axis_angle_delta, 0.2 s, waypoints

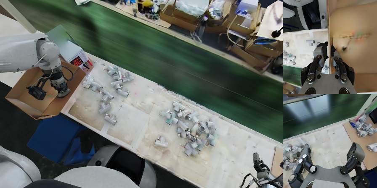R 398 -557 207, 75 -29 -59, -36 -93 1, 121. L 264 441 220, -47 -17 -87, 6 97 -22, 6. Camera 245 -6 916, 27 13 -95, 44 -90 0

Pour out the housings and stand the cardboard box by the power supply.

right position: 0.0 0.0 0.0; rotation: -0.52 -0.18 0.83 0.2
left position: -0.3 4.6 -3.2; rotation: 1.00 0.01 -0.07 5.3; gripper: 0.0
